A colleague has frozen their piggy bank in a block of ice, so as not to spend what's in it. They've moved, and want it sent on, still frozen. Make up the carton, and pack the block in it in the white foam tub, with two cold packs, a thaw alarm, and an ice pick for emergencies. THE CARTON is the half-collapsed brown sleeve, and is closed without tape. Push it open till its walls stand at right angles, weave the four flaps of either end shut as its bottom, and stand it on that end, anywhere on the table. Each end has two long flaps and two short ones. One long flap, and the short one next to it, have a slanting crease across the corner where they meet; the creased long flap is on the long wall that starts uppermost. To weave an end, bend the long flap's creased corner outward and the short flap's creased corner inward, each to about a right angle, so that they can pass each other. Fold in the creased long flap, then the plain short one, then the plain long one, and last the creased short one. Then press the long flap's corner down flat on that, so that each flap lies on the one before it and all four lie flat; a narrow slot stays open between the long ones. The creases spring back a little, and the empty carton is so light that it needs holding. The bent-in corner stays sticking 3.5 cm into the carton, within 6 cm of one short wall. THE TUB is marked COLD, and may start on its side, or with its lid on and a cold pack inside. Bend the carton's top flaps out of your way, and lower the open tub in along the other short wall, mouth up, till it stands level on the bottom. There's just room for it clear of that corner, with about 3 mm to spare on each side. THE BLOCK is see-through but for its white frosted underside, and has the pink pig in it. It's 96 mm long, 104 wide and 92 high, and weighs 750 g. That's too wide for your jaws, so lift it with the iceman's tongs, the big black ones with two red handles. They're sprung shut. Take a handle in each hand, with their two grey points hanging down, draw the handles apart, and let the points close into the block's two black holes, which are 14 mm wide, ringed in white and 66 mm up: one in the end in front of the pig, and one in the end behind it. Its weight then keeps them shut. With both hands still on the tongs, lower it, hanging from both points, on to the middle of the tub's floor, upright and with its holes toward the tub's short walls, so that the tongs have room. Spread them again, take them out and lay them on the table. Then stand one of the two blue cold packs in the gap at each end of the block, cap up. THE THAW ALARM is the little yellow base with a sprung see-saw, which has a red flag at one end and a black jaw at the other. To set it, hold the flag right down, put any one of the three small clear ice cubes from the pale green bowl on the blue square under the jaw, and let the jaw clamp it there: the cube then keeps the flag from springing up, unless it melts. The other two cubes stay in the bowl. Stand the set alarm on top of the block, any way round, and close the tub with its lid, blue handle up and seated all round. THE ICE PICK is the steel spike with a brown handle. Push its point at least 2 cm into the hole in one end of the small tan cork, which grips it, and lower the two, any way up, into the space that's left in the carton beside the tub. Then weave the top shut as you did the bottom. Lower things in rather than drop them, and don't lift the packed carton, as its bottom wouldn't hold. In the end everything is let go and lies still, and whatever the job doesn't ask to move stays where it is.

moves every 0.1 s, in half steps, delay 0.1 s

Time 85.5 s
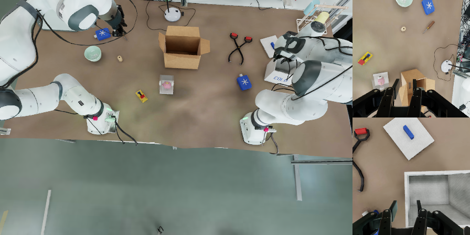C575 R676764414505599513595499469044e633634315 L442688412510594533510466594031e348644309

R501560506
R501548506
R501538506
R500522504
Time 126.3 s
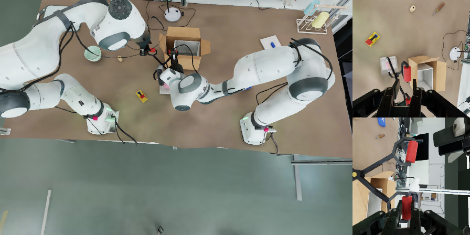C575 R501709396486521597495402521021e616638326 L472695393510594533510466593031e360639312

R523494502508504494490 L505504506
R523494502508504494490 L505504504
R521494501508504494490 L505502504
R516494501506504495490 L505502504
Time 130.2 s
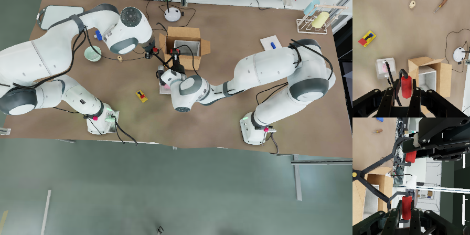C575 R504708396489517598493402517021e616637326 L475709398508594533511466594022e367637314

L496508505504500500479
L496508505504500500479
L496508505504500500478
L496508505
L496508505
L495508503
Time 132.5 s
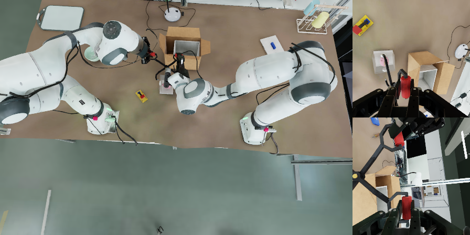C575 R510717395488519597511403520021e617637323 L471720397528590534499465594022e357642307

R525518501506498508490 L453516497498496492490
R523516502506498508490 L453516497497496495490
R521512503507498505490 L455510496
R521510503506498504490 L459506499
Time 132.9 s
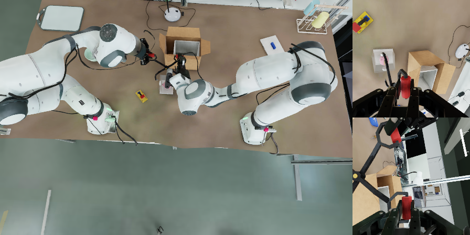C575 R511719394488519597515403521021e617637323 L470722397531589534497465594022e355642306

R520508503508498503490 L461504498
R520506503507498501490 L463504498
R520506503507498501490 L463504498
R520506503507498501490 L463504498
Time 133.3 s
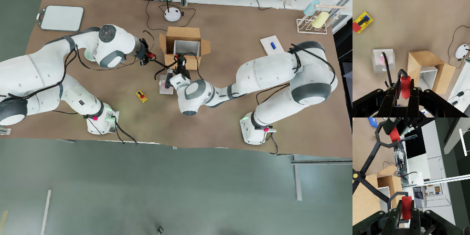C575 R511719394487519597516403521021e617637322 L470722397531589534497465594022e355643306

R520506503507498501490 L463504498
R521506505507498501490 L463504498
R521508505507498501490 L463504498
R519512506508498503490 L463506498
R518518509508496503490 L462510497497496504490
R516524510506494504490 L462514497496494506490
R515532512506494504490 L462520497497494508490
R515538512506496504490 L462528497497492508490
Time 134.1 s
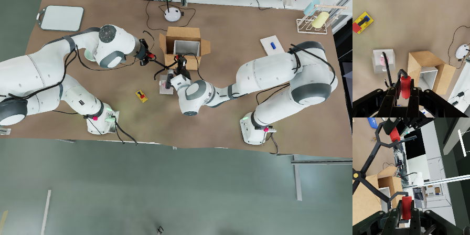C575 R511720394485518597517403520021e617637323 L469723397531589534497466594022e355643306

R516550514505496502490 L463540498497492508490
R516558514 L463550498497494508490
R516556514 L464548500496494506490
R516558514 L465548502496496506490
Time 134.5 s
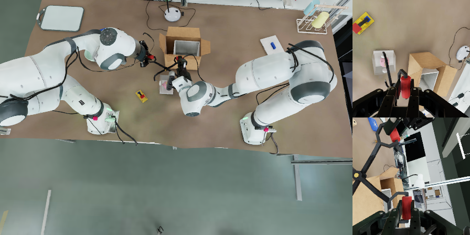C575 R511723394482517597517403520021e617637325 L469726396531589535495465594022e355643306

R518556513 L467546501496496506490e512502487
R517554512 L469544500496496509490e513502486
R519552511 L470542499496496509490
R520546512 L471536501495496507490
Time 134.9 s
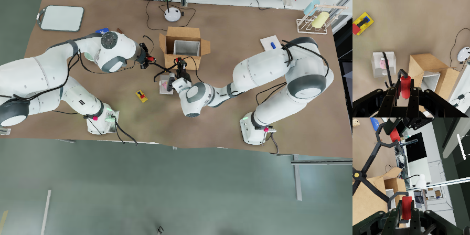C575 R510727394482517597517403520021e615638329 L468730396530589535495465593022e357642306

R520546512 L472536503496498506490
R520546512 L472536503496498506490
R520544512 L471532501495498507490
R520538512 L471528501495498507490
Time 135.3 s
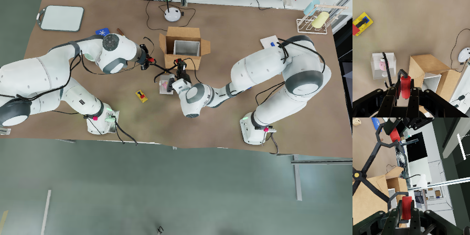C575 R511730394482517597517403520021e613639332 L468733396530589535495464593022e358642306

R520534512 L471524501495498507490
R520530512 L471520501496498506490
R520528512 L471518501496498506490
R520528512 L471518501496498506490
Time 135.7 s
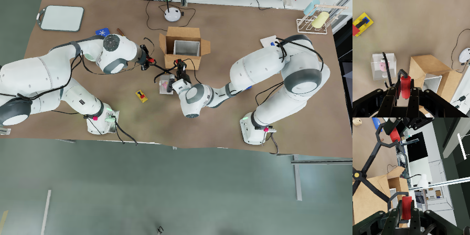C575 R511731394482517597517403520021e613640333 L468734397530589535495465593022e359642306

R520528512 L471518501496498506490
R520528512 L471518501496498506490
R519528511 L470518499496498506490
R520532512 L473520500496498509490
R518536513504502498490 L476522501496498513490
R515536512503502496490 L480522501497498515490
R513536512 L487520500496498518490
R510528511502500495490 L491512500496498518490
R505518509503500492490 L494506501496498518490
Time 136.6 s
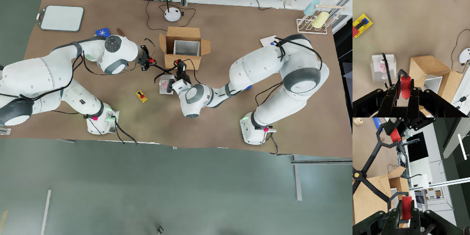C575 R510732394482517597516403520021e612640334 L469735396527589536497464593022e361641306

R498506510503498487490 L499494503497500520490
R491496509501498484490 L505488504497500521490
R484488508501496479490 L511480503498500523490e542492503
R479484508500496478490 L518478504498500526490e548490507
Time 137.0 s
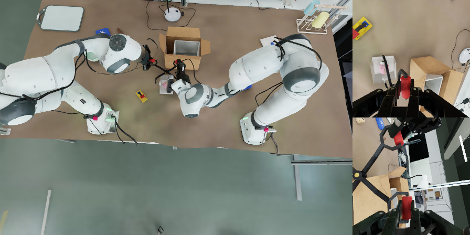C575 R509731395482517597510402520021e612640334 L470733397522591536500463593022e364641306

R479482506498496479490 L522476504499500525490
R479480506497498481490 L526476507498502523490
R483484506497498486490 L523480506496500518490
R487488505497498490490 L521486505496500513490
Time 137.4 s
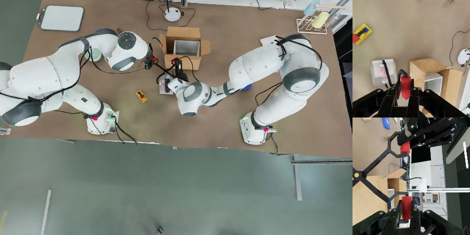C575 R506728395482519596500402519021e612640334 L473730397513592537506462592022e369640306

R490494503497498495490 L517492503496498509490
R494498501 L513496500496498506490
R493500499 L510498497496498505490
R491500500 L508498498496496505490
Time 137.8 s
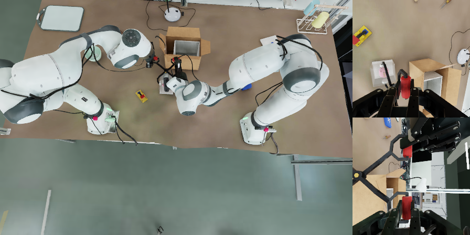C575 R506727396483520597498402520021e612640334 L474729398511592537507462592022e371639307

R491500500 L508498498496496505490
R491500500 L508498498496496505490
R491500500 L508498498496496505490
R491500500 L508498498496496505490
R492500497 L510498497
R492500497 L509498495
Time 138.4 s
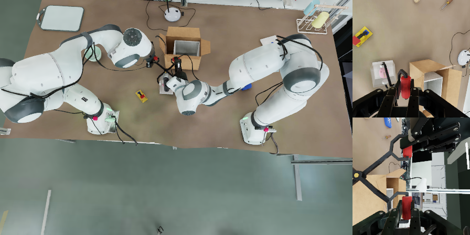C575 R506727396483520596498402520021e612640334 L473729398509593536507464593022e372639308

R494500496 L511498495e506500499
R493500495 L511498495
R493500495 L511498495
R493500495 L510498493
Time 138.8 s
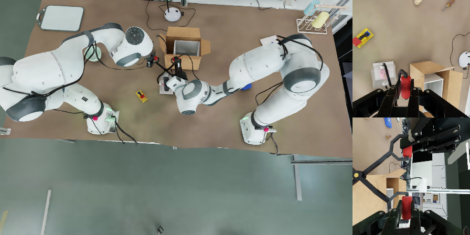C575 R506727396483520596498402520021e612640334 L473729398507593535507464593022e373639309

R493500495 L510498493
R493500495 L510498493
R493494495 L510492493
R493488495 L510488493
R493478495 L510478493
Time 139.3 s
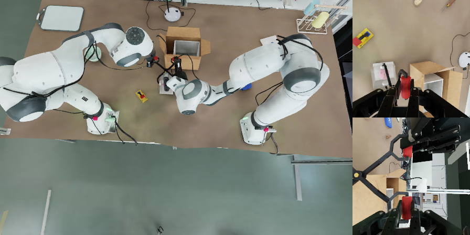C575 R506727396482521596498402521021e613640334 L473729398507593535507464593022e373639309

R493468495 L510468493
R493454495 L511452495
R495442496 L513440495501502493490
R496420497 L513416495501502493490
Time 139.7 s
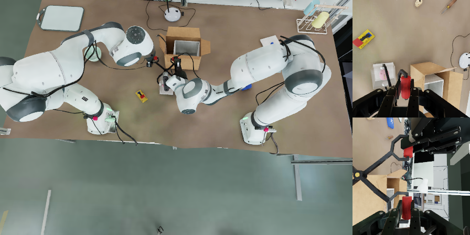C575 R505725396482523596496403523021e615639330 L473728398505594534507465594022e373639309

R495402498 L513398498503504492490e482514469
R495374498506500504490 L512370496503504492490e480516465
R495352498508500503490 L512348496504504491490
R494332496509498504490 L511326495505506488490
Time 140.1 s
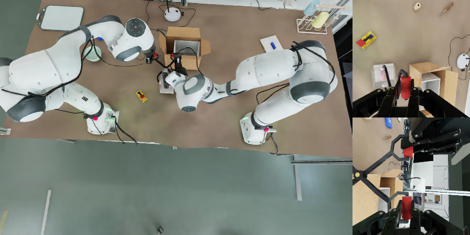C575 R505714396483524596495403524021e619637320 L473717398504594534506466594022e372639308

R496366497507498505490 L513360495505506488490
R496362497507498505490 L515354495504506487490
R496358497505498506490 L515350495503506487490
R496342500503500505490 L513334495502506490490
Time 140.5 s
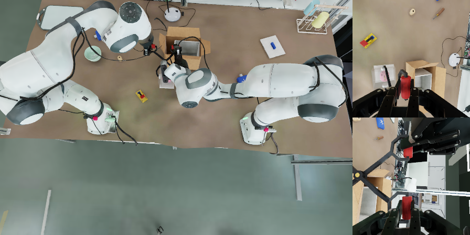C575 R505696395483522596494403522021e625636306 L473699398504594535506465593022e371640306

R496334500504500507490 L514324497502506490490
R497336499504500507490 L516326496502506490490
R500358500502500508490 L519346497502506490490
R502380504501500506490 L521368501501508493490
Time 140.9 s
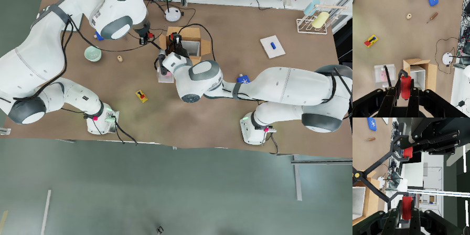C575 R504673394482521596494402520021e629637299 L472677397505593536505464593022e372639307

R510412515499502507490 L527400513501508493490
R515438526498502505490 L532426524501508493490
R529464548496502506490 L546452546499508494490
R541480567496502506490 L558468565499508494490
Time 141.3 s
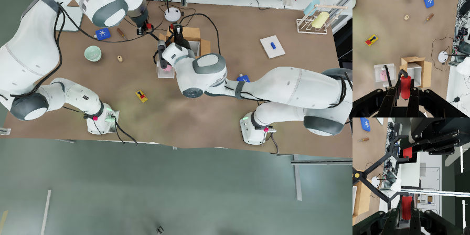C575 R506662396482520596494402520021e631637297 L473666399506593536505464593022e375638311

R552488579497504508490 L569476579500510496490
R560492586499504507490 L578478586502510495490
R563492585501504506490 L581478584504510494490
R563488585503504505490 L581476584504510494490
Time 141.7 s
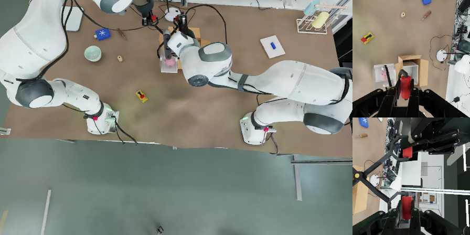C575 R512663407483523596495403523021e632637297 L480666410506594533506466594022e381635322

R563486585505504504490 L580474583505508493490
R562486587506502504490 L581474584505508493490
R552486572506502504490 L570474567505506493490
R553488574506502504490 L571476569505506493490
